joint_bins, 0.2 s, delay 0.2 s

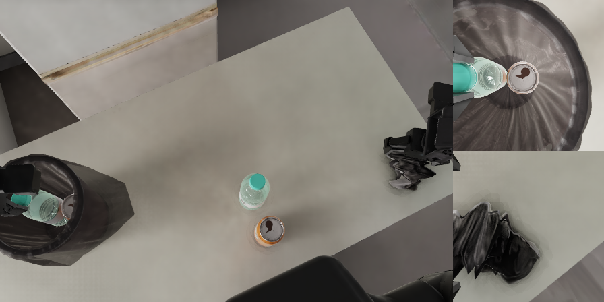R joints 90 -78 -62 -111 -144 35 -52, 235 -468 67, 0 0 -100, -59 -81 0, 106. L joints 49 113 39 -96 19 -2 -73, 435 374 229, -6 -12 -99, -94 35 1, 32. Camera 157 42 1050, 25 -10 -96, -37 -93 0

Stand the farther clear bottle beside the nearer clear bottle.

128 128 128 128 128 128 128 254 117 128 132 129 133 129 114 53
